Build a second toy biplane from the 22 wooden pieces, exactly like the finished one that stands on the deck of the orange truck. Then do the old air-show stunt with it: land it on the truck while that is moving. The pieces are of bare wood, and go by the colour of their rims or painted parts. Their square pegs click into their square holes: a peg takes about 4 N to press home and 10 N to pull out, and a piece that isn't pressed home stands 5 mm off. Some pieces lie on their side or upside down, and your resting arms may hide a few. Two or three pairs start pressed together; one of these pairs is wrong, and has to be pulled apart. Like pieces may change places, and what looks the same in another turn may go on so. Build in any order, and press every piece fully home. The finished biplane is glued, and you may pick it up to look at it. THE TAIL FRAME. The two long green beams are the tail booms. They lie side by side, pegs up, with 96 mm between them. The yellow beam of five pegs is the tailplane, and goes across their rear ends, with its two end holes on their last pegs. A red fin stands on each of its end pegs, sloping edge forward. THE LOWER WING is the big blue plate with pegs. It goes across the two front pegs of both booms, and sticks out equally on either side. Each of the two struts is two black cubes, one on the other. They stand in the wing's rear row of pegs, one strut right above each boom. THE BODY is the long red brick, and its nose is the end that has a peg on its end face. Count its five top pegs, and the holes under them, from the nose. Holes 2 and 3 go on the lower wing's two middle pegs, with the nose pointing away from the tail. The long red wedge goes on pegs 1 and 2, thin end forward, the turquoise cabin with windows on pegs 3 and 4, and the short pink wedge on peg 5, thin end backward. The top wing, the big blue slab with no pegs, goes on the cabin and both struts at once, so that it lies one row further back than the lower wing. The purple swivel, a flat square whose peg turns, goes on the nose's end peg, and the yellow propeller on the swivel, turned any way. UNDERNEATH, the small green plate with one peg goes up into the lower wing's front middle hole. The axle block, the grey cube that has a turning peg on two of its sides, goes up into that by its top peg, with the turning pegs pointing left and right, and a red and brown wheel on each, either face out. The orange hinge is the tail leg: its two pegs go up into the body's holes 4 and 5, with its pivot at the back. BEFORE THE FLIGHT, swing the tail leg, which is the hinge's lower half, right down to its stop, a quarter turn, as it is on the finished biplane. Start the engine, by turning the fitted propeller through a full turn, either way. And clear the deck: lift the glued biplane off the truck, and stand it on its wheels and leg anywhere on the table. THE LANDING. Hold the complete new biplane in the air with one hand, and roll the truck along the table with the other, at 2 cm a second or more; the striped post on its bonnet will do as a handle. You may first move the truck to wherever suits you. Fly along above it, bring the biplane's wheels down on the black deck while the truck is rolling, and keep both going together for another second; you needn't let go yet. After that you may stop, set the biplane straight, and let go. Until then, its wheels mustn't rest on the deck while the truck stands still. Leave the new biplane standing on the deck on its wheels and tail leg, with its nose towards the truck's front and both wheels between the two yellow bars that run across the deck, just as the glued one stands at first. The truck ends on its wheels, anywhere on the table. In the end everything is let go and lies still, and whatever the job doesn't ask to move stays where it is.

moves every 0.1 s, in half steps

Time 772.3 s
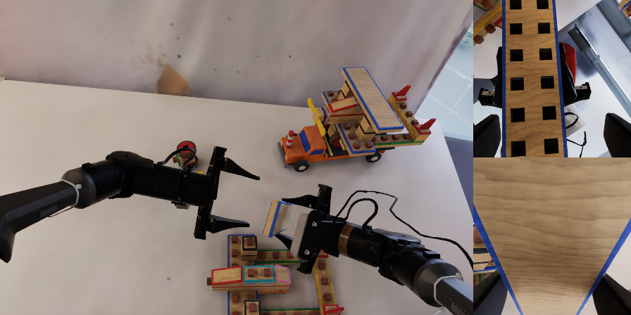C553 R519643325432550554527448581063 L504624325594534499521444580081

R510488501507498493490 L423490531500478502500
R505482507516498486490 L419490531502476502500
R502476518524498481490 L417492530502474502500
R503478520522498483490 L436498521501480504500
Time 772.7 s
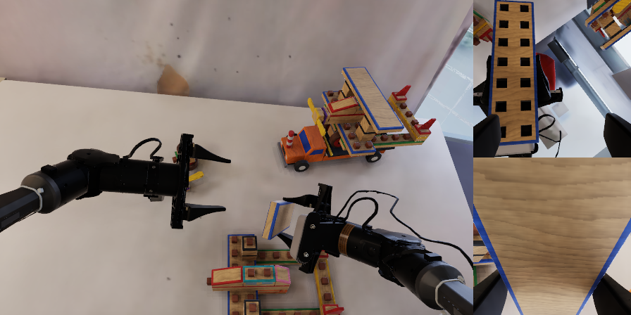C553 R520643325435551556523444579063 L493619330594533511511441580081

R498470527528496480490 L442502516501482504500
R494462533533496475490 L443502514500480502500
R491456540538496469490 L457508510498486502500
R491452540540496466490 L475514506498492502500
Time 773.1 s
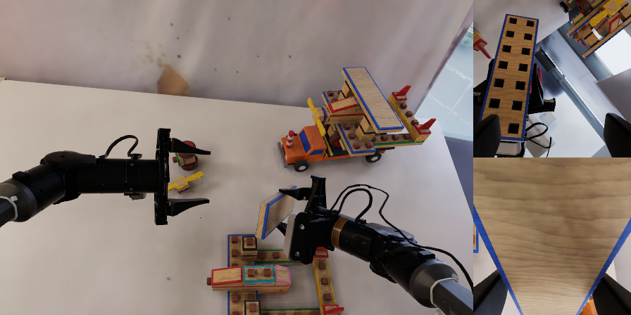C553 R519640329440552561512431571063 L485616332592532521503439579081

R489450538538496465490 L488516504496496503500
R488450534538496465490 L494518499
R488448530536496465490 L494518501
R488448528535496463490 L494518501
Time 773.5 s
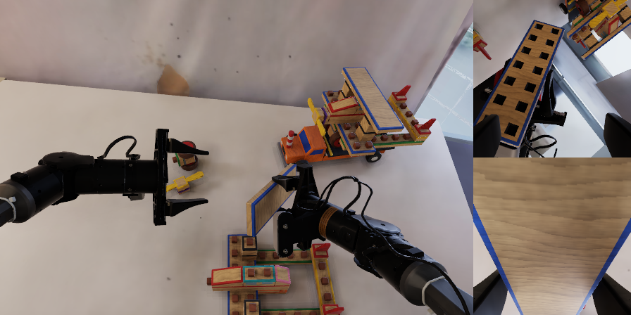C553 R517635334449551569492417555063 L484617332592532522502439579081

R487448522533496461490 L494514501
R486452518531496461490 L496510503
R485456510527494460490 L498508502
R485462506525494458490 L498506502
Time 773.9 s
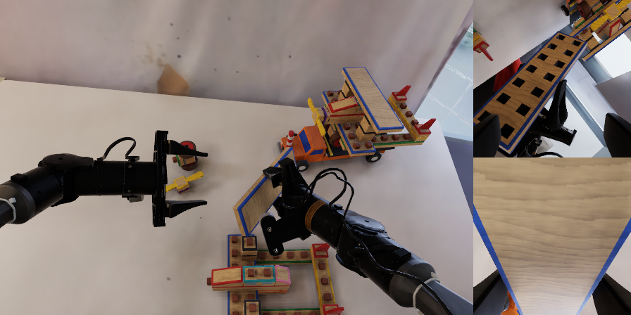C553 R514631336457552574470414543063 L484617332592533522502440580081

R486468498520492457490 L498506502
R487474492518490455490 L498504502
R488482486514488452490 L500504502
R487486482510488452490 L500504502
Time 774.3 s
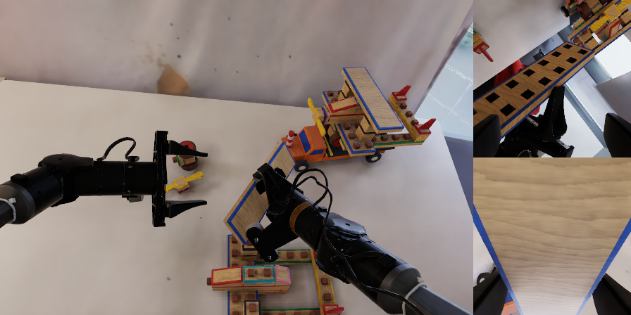C553 R511630334466556576447423534063 L483618332592533522502440580081

R488494473504486453490
R490500469500486456490
R491506465498484458490
R493510463496482458490
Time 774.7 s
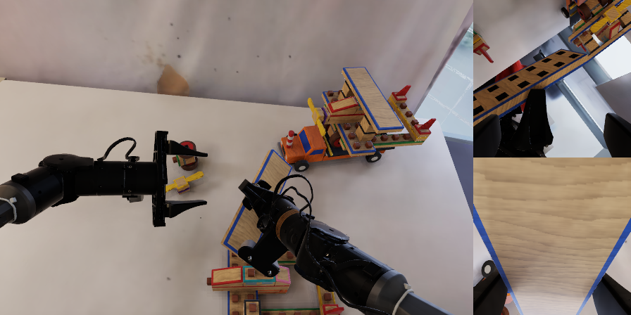C553 R509633328475565571426440529063 L483618332592533522502440580081

R494514458496482458490
R496516456494480458490
R498516454492480459490
R498518454490478459490
